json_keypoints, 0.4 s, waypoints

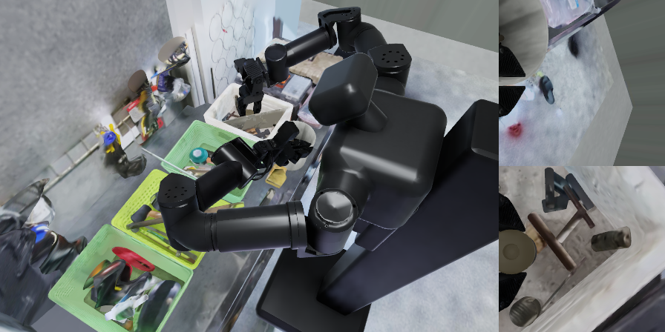R 445 -261 68, 9 -6 -99, -63 -78 -1, 43. L 150 -154 152, -44 -77 -46, -83 55 -11, 9. Camera 28 504 998, 26 -48 -83, -88 -48 0
{"right": {"points": [434.4, -253.6, 187.7, 464.6, -236.8, 68.6, 425.2, -285.5, 68.2]}, "left": {"points": [202.9, -61.8, 207.0, 137.4, -145.8, 149.9, 161.8, -161.9, 153.1]}}

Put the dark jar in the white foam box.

{"right": {"points": [434.6, -253.9, 164.6, 467.6, -232.3, 45.4, 420.9, -289.9, 45.0]}, "left": {"points": [203.8, -62.3, 207.4, 141.7, -148.4, 150.5, 158.3, -159.4, 152.6]}}
